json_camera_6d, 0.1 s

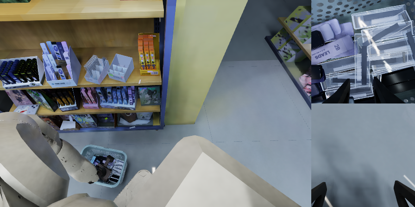R 556 581 937, 55 -13 83, 77 45 -44, 89. L -311 445 1013, 14 31 94, 86 42 -27, 30. Base. Head 40 58. Camera 1156, 0 -54 -84
{"right": {"position": [0.556, 0.581, 0.937], "rotation": [0.316, -0.883, -0.347, 0.775, 0.451, -0.443], "gripper": 0.089}, "left": {"position": [-0.311, 0.445, 1.013], "rotation": [0.481, -0.851, 0.211, 0.865, 0.420, -0.275], "gripper": 0.030}, "base": [0.000, 0.000, 0.000], "head": [0.703, 1.016]}

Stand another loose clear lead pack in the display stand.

{"right": {"position": [0.556, 0.581, 0.937], "rotation": [0.317, -0.883, -0.347, 0.775, 0.452, -0.443], "gripper": 0.089}, "left": {"position": [-0.311, 0.445, 1.015], "rotation": [0.481, -0.851, 0.212, 0.865, 0.421, -0.274], "gripper": 0.031}, "base": [0.000, 0.000, 0.000], "head": [0.703, 1.016]}
